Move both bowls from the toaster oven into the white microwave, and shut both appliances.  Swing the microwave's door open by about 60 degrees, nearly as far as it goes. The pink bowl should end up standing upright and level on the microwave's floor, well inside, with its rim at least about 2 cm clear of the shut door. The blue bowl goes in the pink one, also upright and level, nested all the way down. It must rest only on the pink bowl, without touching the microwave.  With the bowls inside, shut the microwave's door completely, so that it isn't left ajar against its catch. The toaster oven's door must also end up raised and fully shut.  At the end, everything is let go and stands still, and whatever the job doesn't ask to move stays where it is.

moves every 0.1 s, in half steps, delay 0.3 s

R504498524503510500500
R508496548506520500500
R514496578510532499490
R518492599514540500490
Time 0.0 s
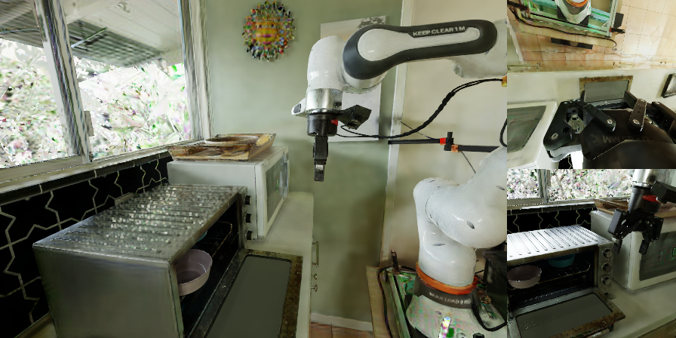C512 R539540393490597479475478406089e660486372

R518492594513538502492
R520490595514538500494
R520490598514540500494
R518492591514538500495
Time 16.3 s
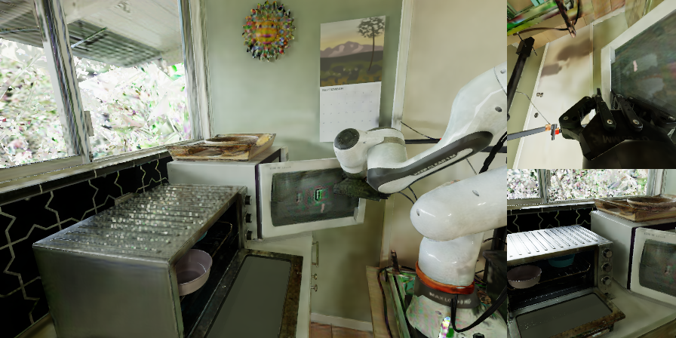C512 R606570468548563561422500562024e644492337

R492504494
R485494487
R475482477
R462470467
R440458455494496506500e552520511
R423444449493492513500e561522514
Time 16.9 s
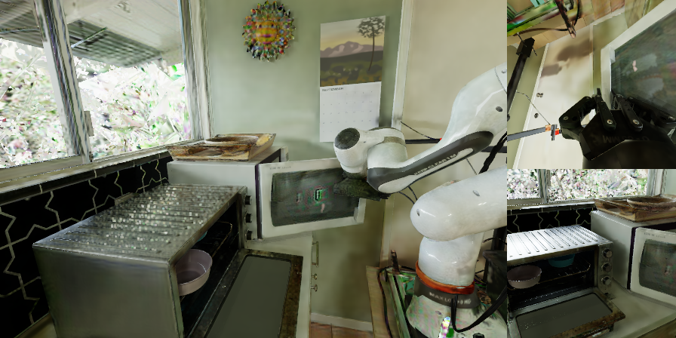C512 R606570468548563561422500562024e645492337

R434446461494494511500
R430448459491490517500
R424452456487488521500
R423454455485488522500
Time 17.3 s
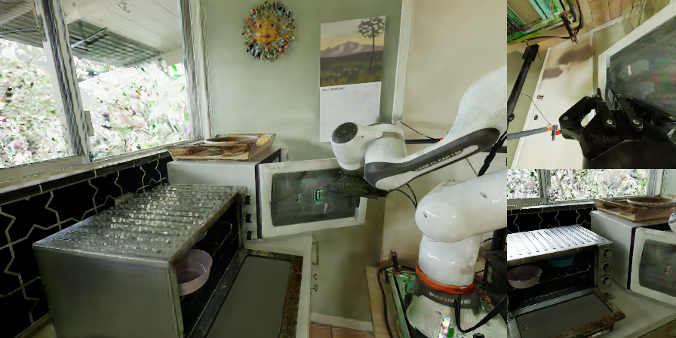C512 R600568462545567559421500561024e651494339

R417452452484486527500
R413452448481484529500
R417454449480484528500
R416452448480484528500
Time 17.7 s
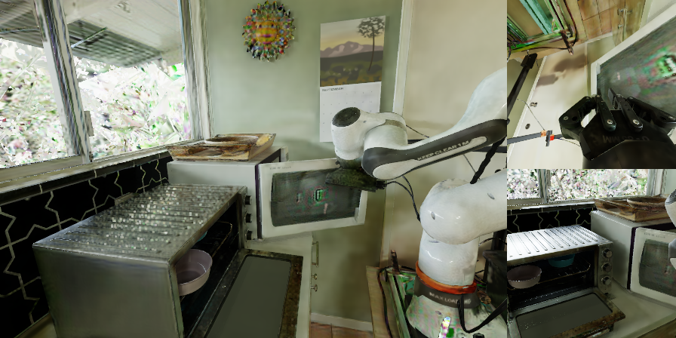C512 R590564456535575557417496556024e658497341

R413452445480484528500
R416454448481486527500e530498546
R415452446480486528500e528496549
R413452445478484529500
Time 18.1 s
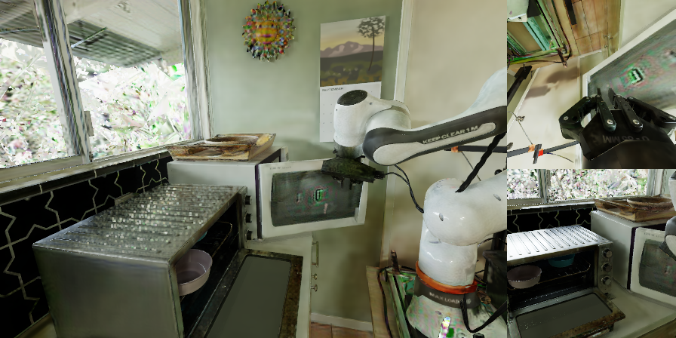C512 R579560449519584551414489549024e664499345

R416452445480486528500
R415452443481486527500
R412454441481486527500
R405454439481484529500
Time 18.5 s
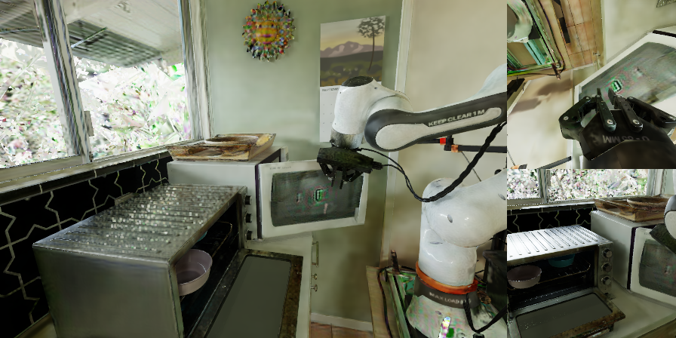C512 R567557442503590543412482544024e669500352

R426462455485488522500
R426464452487488521500
R422466445488488520500
R412466435487488521500
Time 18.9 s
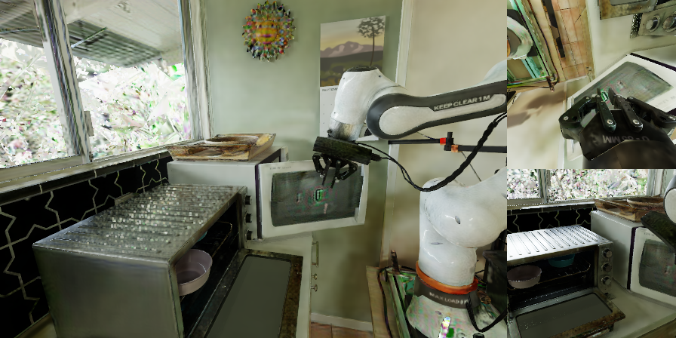C512 R557553434489593534412475540024e672500357

R426468446490490518500
R425470442490492515505
R422472437490494515505
R414472425490494515500
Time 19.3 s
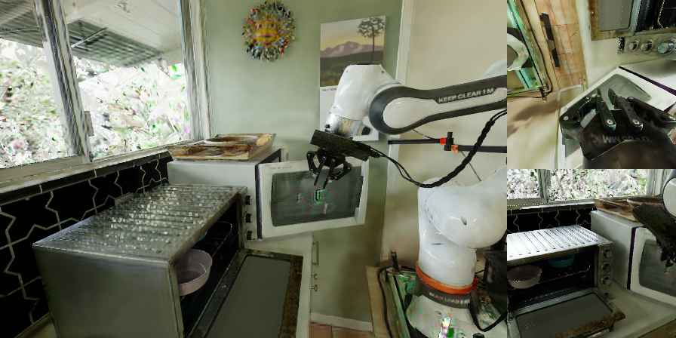C512 R549551427478594527412469535024e674500362

R425474437493498513500
R426476432494498511500
R423478427494500511500
R419480417494498511500
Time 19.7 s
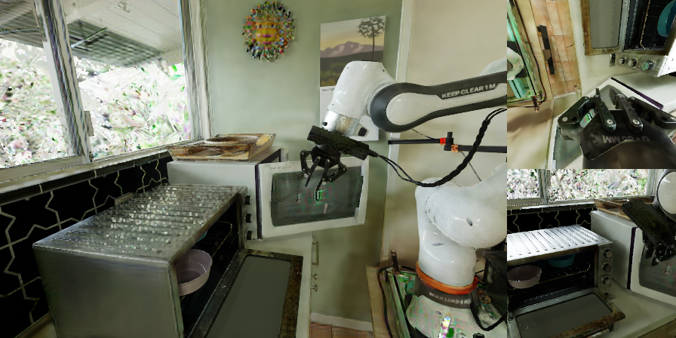C512 R540550419470593521412465532030e674499366

R429482430496500510500
R430484425497500508500e462466501
R429486421497500508500e459464498
R425486411497500508500
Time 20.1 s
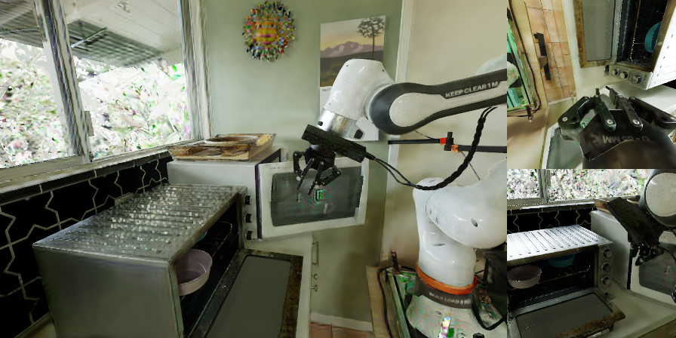C512 R533550410465592518413461529030e673496369

R435486424497502506500
R433488420497502506500
R431488414497502506500
R424490404497500506500
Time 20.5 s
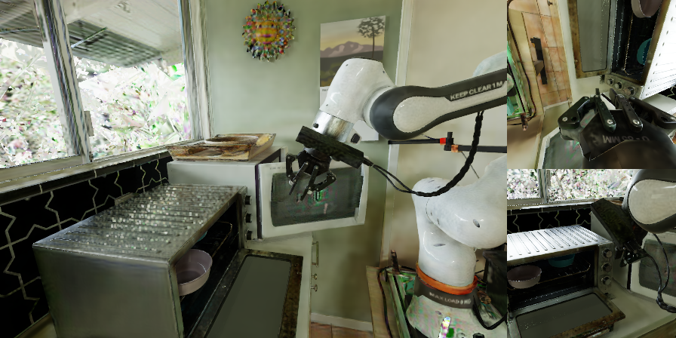C512 R526550400462591517413458527030e670493370

R435490415497500506500
R433492414496500504500
R431494408494500506500
R427494398496500507500
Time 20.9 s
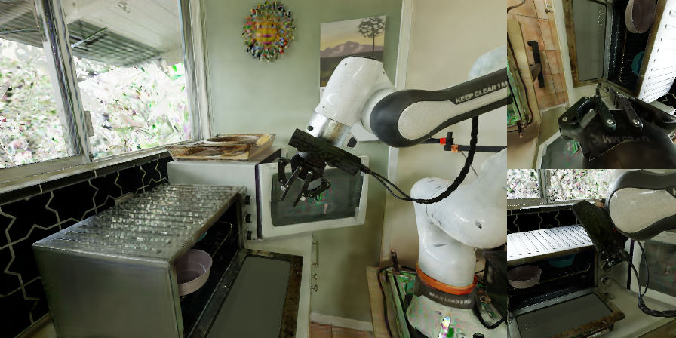C512 R519551391460590517414456526030e665490370

R435494410496500504500
R435496407496500504500
R431494403494500506500
R427496393494500506500
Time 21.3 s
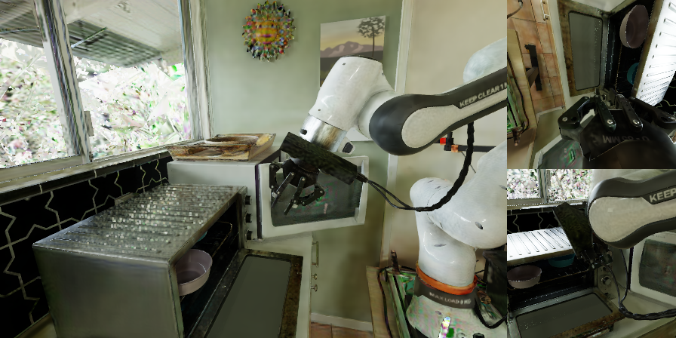C512 R512552382457589516414455524030e660486370

R436496406494500506500
R435496404494500506500e434474478
R431496403494500506500
R427498396494500506500
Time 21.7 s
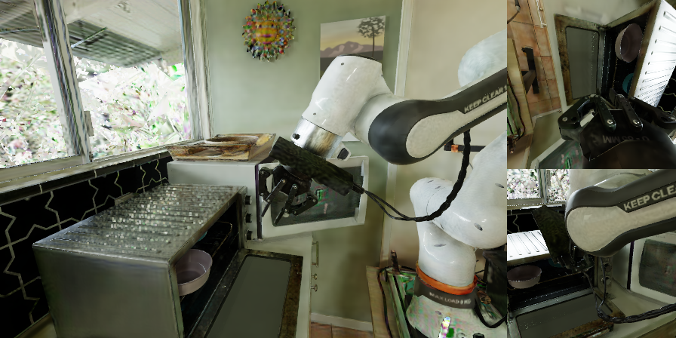C512 R506552372456588516415453523030e654482370

R435498410494500506500
R428504422493500504500
R423508435494500503500
R422508442494502503500
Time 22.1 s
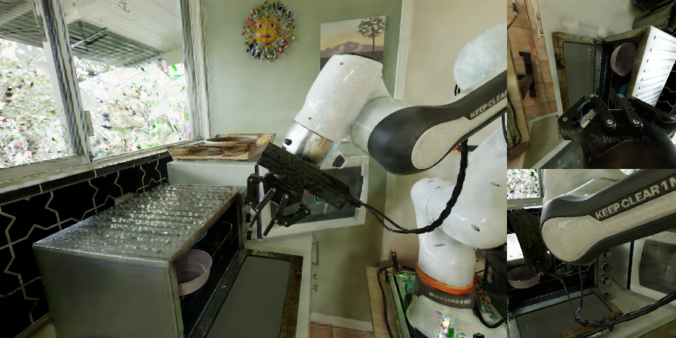C512 R499553362454587515415451521030e647480368

R423508446
R432506449
R440504455
R448502461
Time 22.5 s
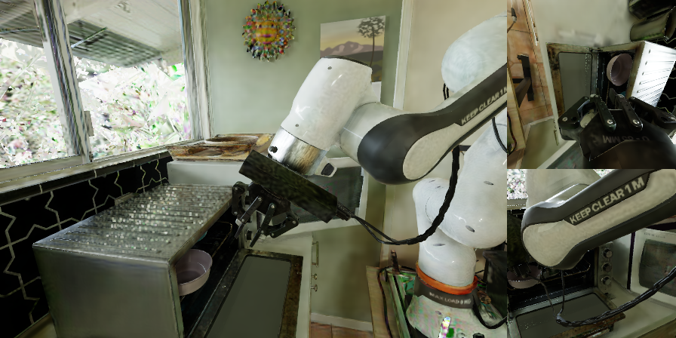C512 R492555356453587514415451521030e638477366

R452500465
R457498467
R460498467
R460498467
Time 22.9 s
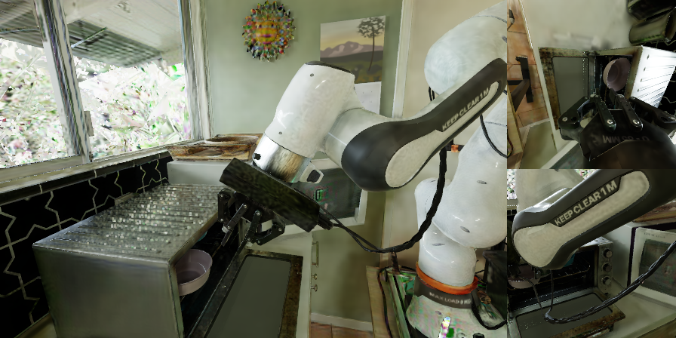C512 R486558354453587514415452521030e631475366

R461496465
R467494466
R472492466
R477490464497500506500
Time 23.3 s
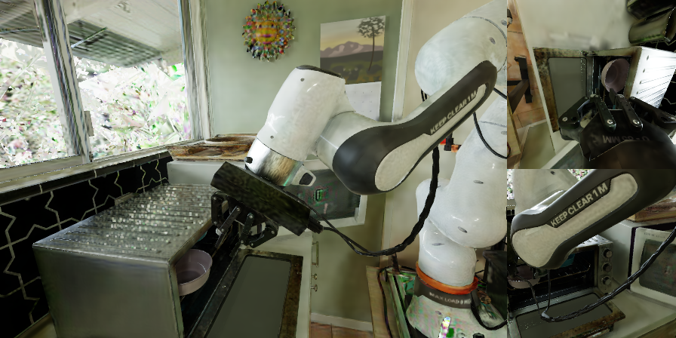C512 R483559355454587514415452521030e627475367

R479490464497500506500
R481490466
R483492471
R489496483
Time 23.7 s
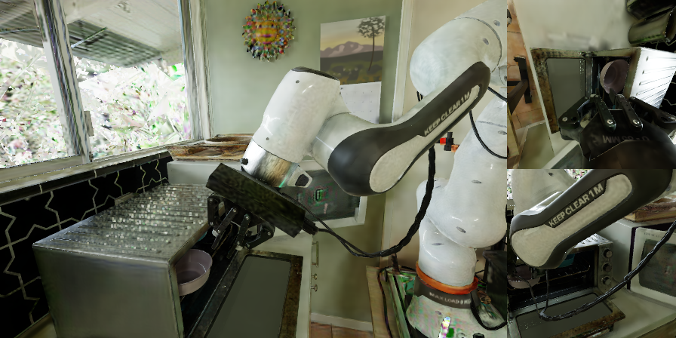C512 R482559354453587514415451521030e625474367

R493498493
hold
hold
hold
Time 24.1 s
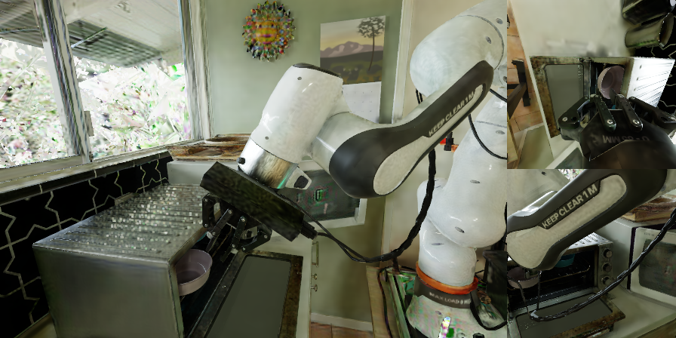C512 R480558350452587513416450522030e624474366

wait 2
R496512504
R489526505500500497500
R483536508
R480544508
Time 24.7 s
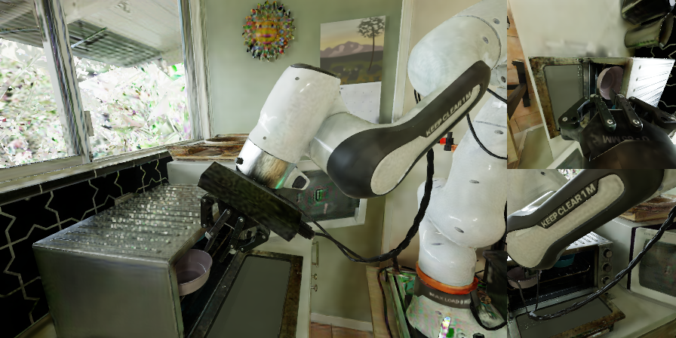C512 R479558350452587513416450522030e623474367

R479542507
R482538504
R487526501
R489520500
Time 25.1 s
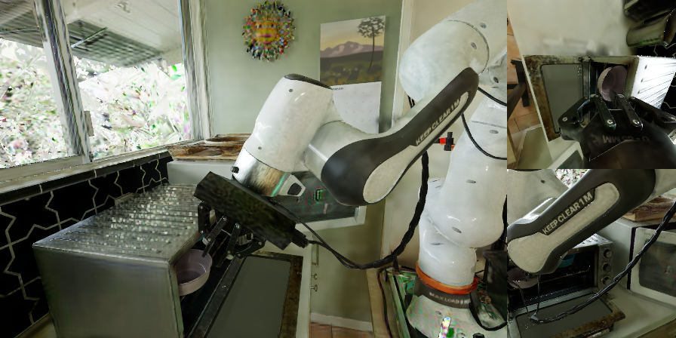C512 R477562352452587513416451522030e619474367

R490516498
R492516500
R492514500
R492516500
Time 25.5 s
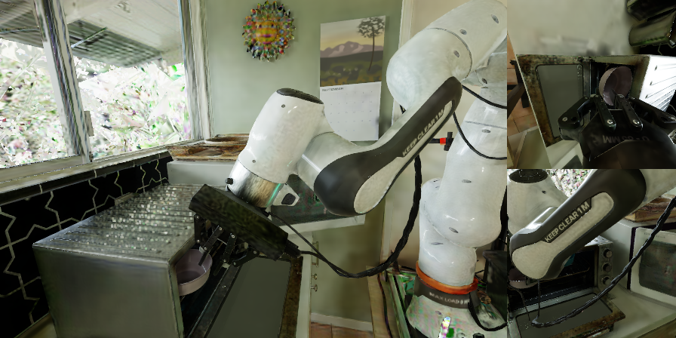C512 R475567352453587513416451522030e615474368

R492516500
R492518500
R493514501
R494508500
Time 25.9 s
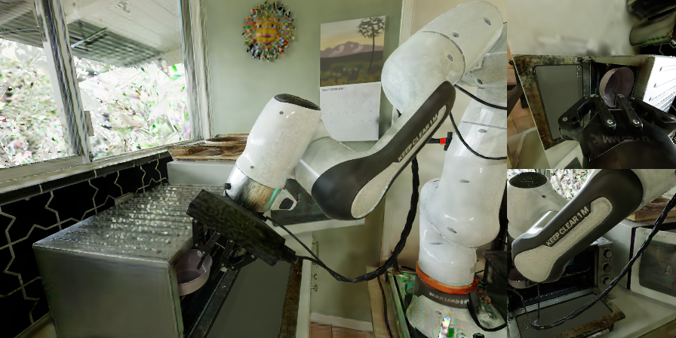C512 R474569352453587513416451522030e613474369

R497504500499500499471
R499502499499500499471
R499500499499500499473
R500502500500500500483
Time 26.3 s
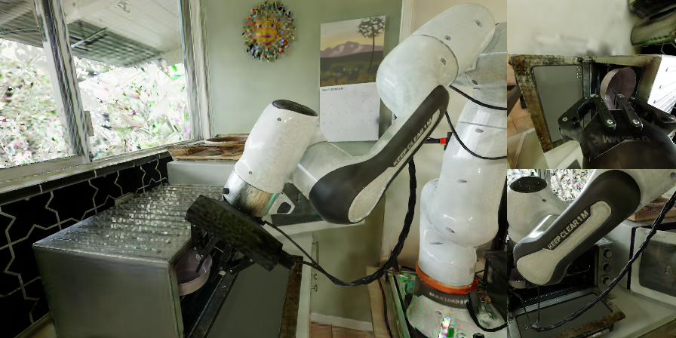C512 R474571353453587513416451522028e611474369

R500502500500500500493
hold
hold
hold
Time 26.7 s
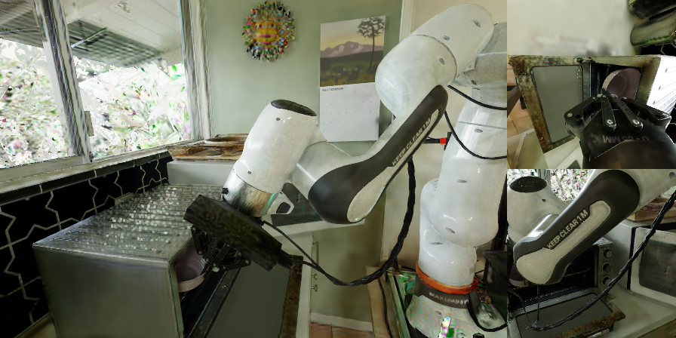C512 R473571352453587512416451522004e611474370

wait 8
R524498493
R547496488
R577492484501498499496
R602488482500496497496
R605484490501494499496
R605482493501490499496
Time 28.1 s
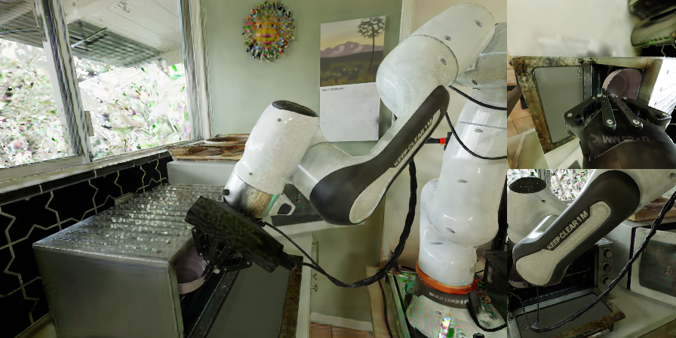C512 R475571351453587512415451522004e612474369

R596484499501490499496
R586486506503490497496
R575490508501492496496
R565492510500492497496
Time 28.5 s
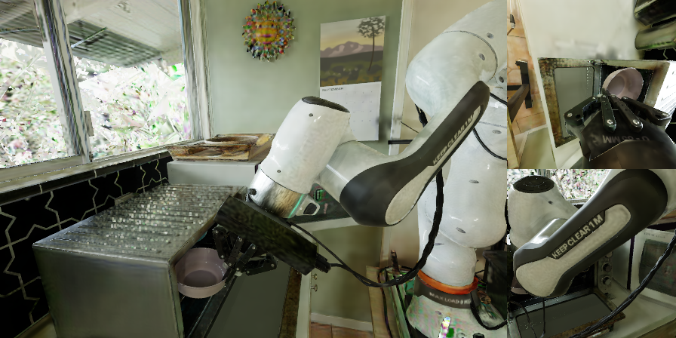C512 R486570348453588510415452520004e623474367

R551496509499494496496
R547498508499494496496
R542498506499494496496
R542498504499494496496
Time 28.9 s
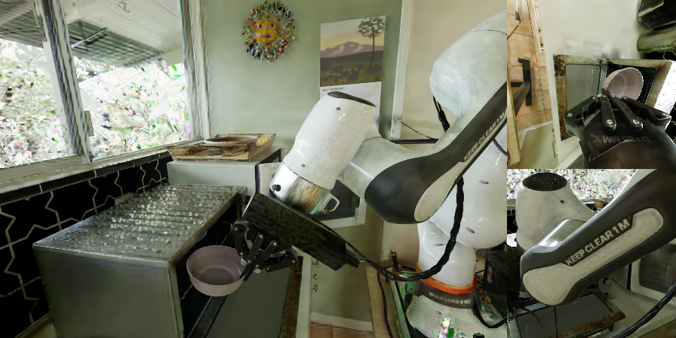C512 R493569347452587510414451517004e633476367

R542498504497494494496
R544496502497494494496
R541496502497496494496
R535498505499496496496
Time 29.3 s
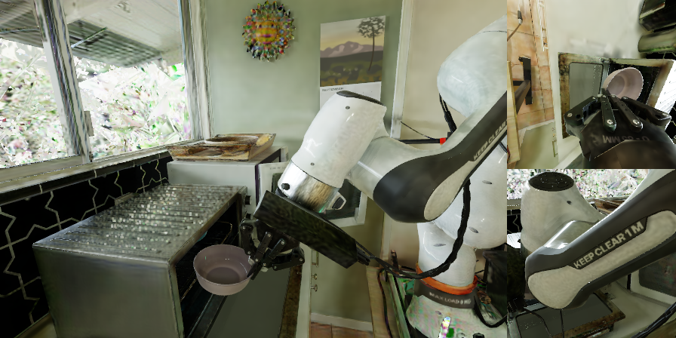C512 R496568348452587510414451515004e636476368

R530498505
R527500505497496494496
R524500505497496494496
R523500503496496496496
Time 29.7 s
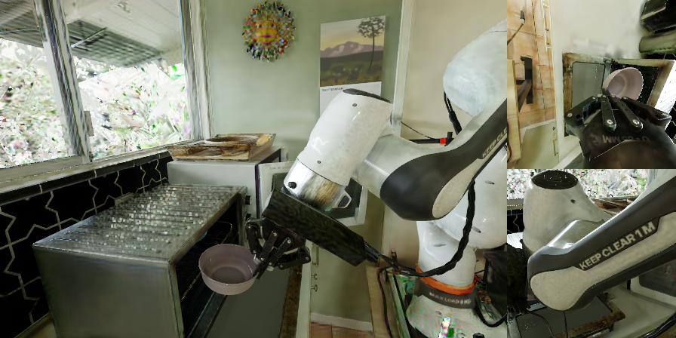C512 R498568347452587509414451514004e639477368

R518500502
R513500502
R508500500
hold
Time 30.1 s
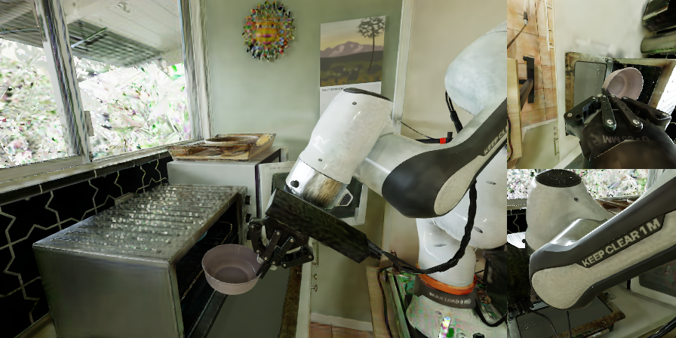C512 R500568348453588508413453514004e640477369

hold
hold
hold
hold
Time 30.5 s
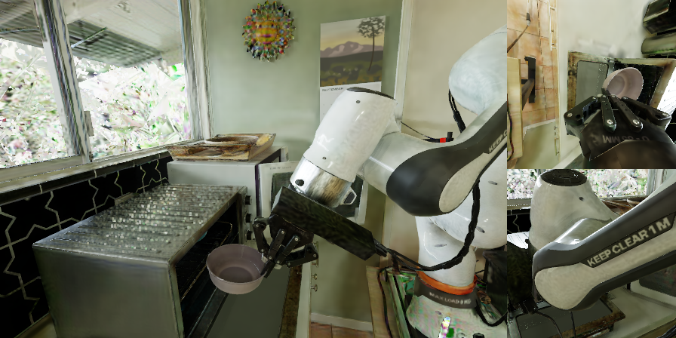C512 R502568348453588507413453513004e642478369

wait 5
R504484524
R513466548
R524438582
R537416604
R548402615501498504496
R555398617
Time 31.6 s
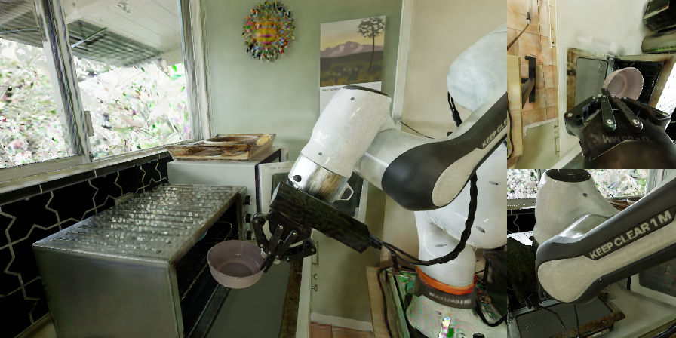C512 R502566352454589507412454514004e644478370

R558400617501496504497
R556402615
R555404617
R549402620503496503497
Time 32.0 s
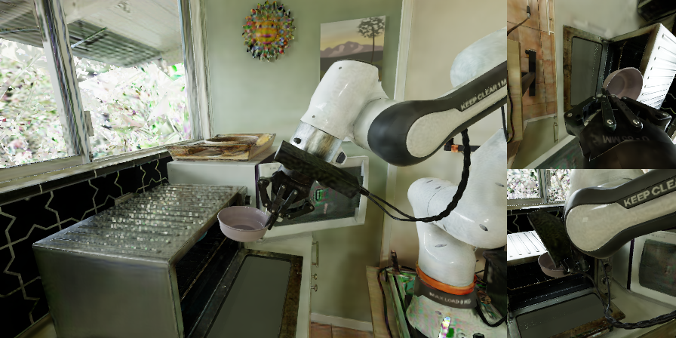C512 R506552370454589507412454514004e654482374

R547404629506498503497
R544406638507498502497e524520485
R540424628508500500497e514514483
R538440617508500500497
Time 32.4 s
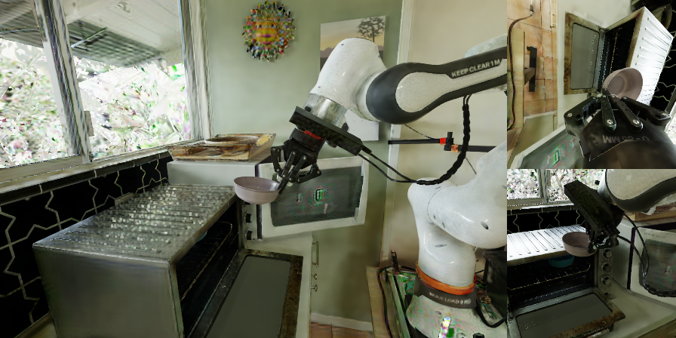C512 R514539387453588503413453512004e664488376

R534454607510500499497
R526468581509500497497
R527472580507500499497
R530476585507502499497
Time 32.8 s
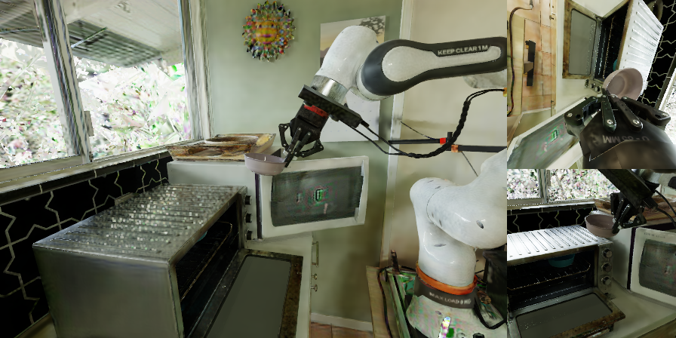C512 R520528404451587502414451511004e668491376

R534476598507502499497
R531480584507502499497
R533482585507500499497
R534486590509500497497
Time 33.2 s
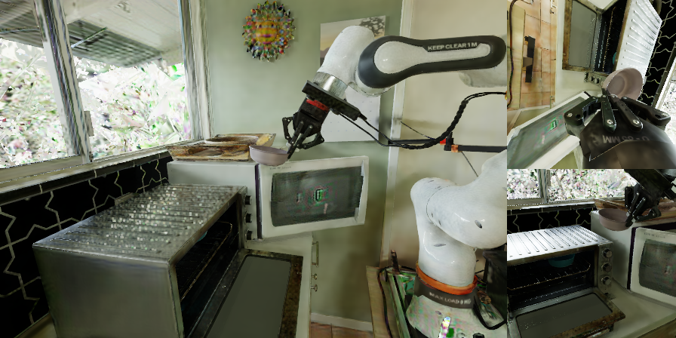C512 R523525415450587502414450510004e669491376

R538490600509500497497e492494497
R533492585507502496497e489492494
R533492588507502496497
R532494591507500496497
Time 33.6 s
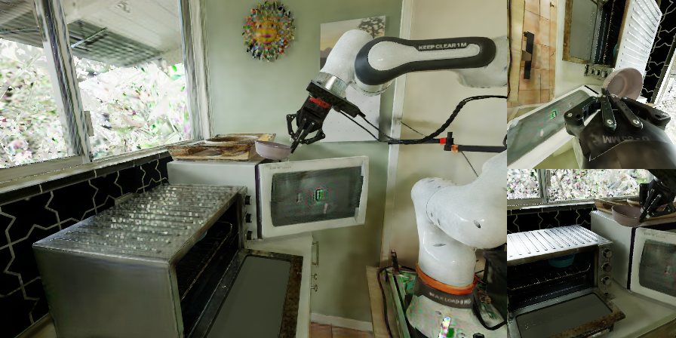C512 R527523426449586501415449508004e669492377

R535496602507500496497
R528496590507500496497
R530496591506500494497
R530496594507500493497
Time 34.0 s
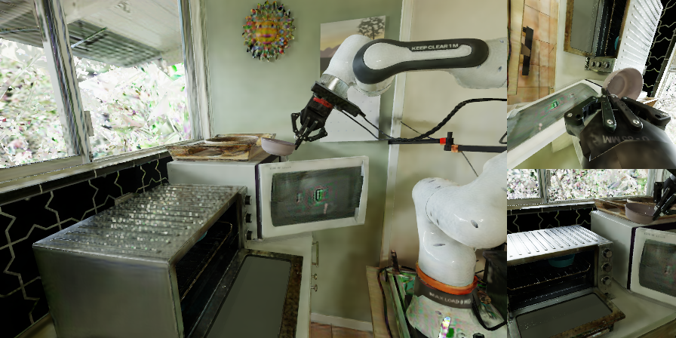C512 R532522437447585501415447507004e669492378

R534496601507500493497
R528496587506502494497
R528496590506500494497
R528496592506500494497
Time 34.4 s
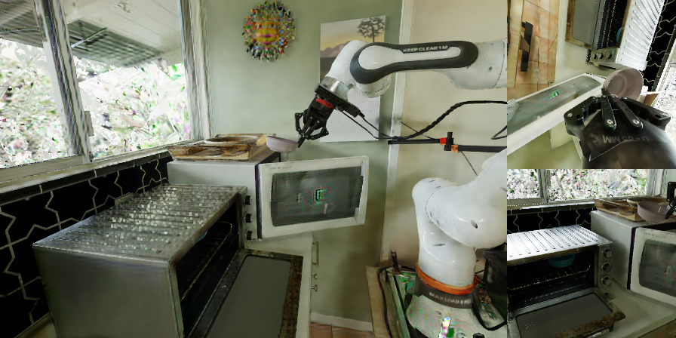C512 R536522449446584500416446506004e668491380

R531496601506498494497e467474524
R526496584506500494497e469476522
R524494585504500493497
R524494588504498493497
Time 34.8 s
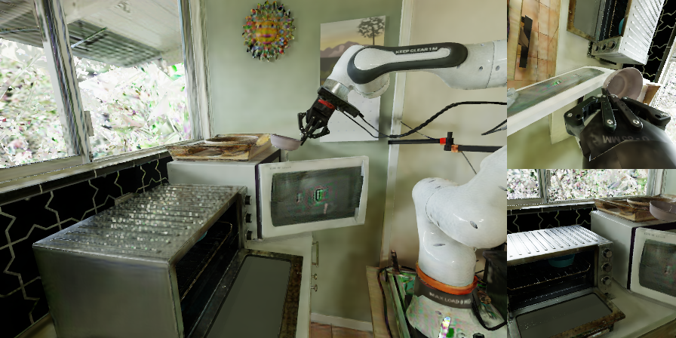C512 R541522460445584500416445505004e667490382

R527494597503498494497
R521494582503498494497
R523494584
R523494587503498494497
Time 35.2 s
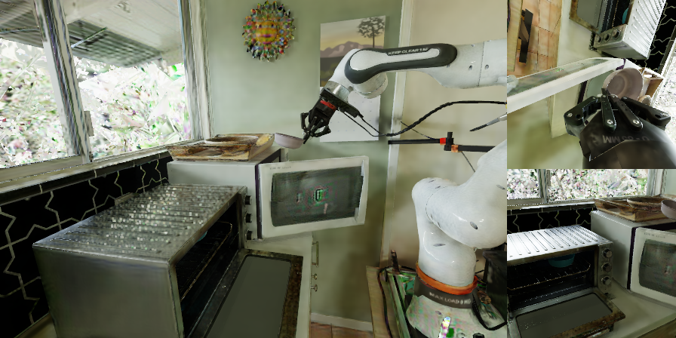C512 R546523472445584501416445504004e664488385

R527496597503498497497
R521496582
R520508581
R519518580500498497497
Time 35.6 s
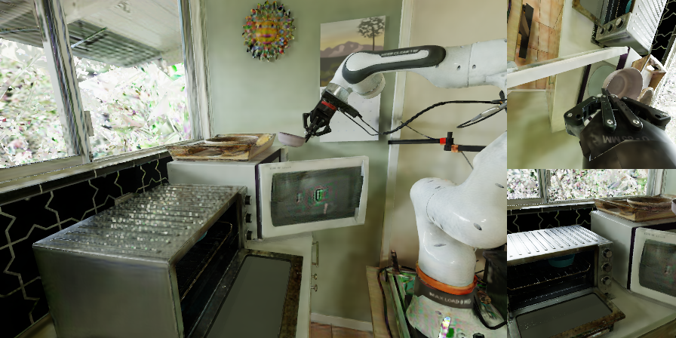C512 R550523484445583501417445502004e661486390

R518526585501496499497
R514522570
R509536561e464486529
R505550554503500500497e468488525
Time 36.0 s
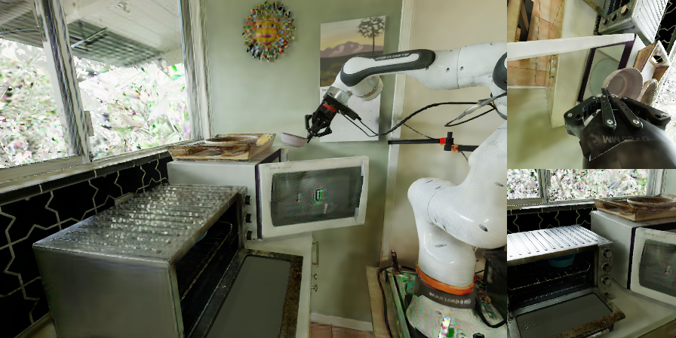C512 R554525495444583500417444501004e659486396

R502568557
R501558550503500500497
R495568535
R490576527504502501497
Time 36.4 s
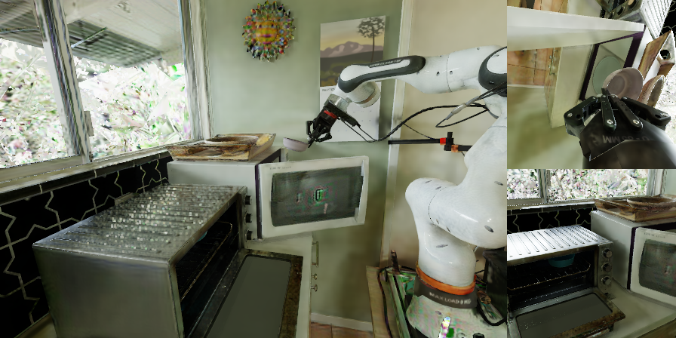C512 R557532502443582498418443500004e657485400

R487590521504502504497
R490576515
R487580513
R483580511503502503497
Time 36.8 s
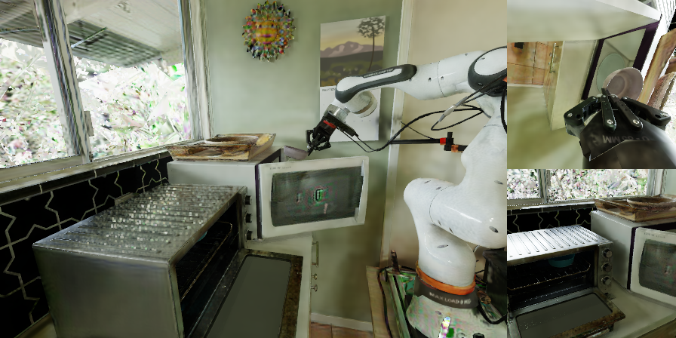C512 R558542507442582498418442499004e655485404

R479588512504502504497
R480574511
R466570511
R453568512503500503497
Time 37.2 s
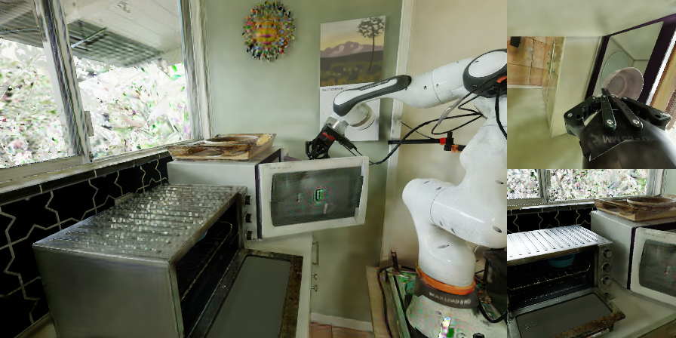C512 R557555508441581498419441499004e656487407

R443568513
R429564513
R419556514504502501497
R422544514
